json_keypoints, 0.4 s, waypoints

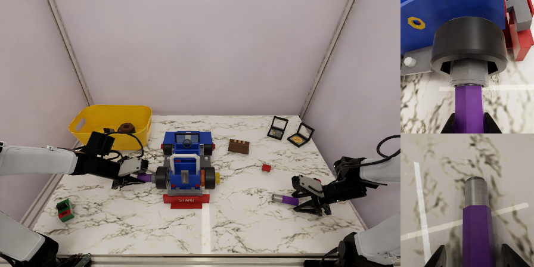R 209 -341 23, 16 68 -72, 97 -24 0, 52. L 278 206 59, 23 -70 -67, -96 -4 -29, 28. Camera -161 -1 647, 76 0 -65, 0 -100 1
{"right": {"points": [189.6, -422.8, 108.8, 174.1, -332.9, 23.0, 244.0, -349.8, 22.8]}, "left": {"points": [250.1, 289.9, 140.0, 254.7, 204.7, 52.2, 300.7, 206.5, 65.9]}}

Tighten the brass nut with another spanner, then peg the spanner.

{"right": {"points": [195.7, -416.1, 101.7, 181.7, -325.3, 16.5, 251.8, -343.0, 16.7]}, "left": {"points": [250.0, 290.0, 139.8, 268.1, 205.3, 56.2, 287.3, 206.0, 61.9]}}
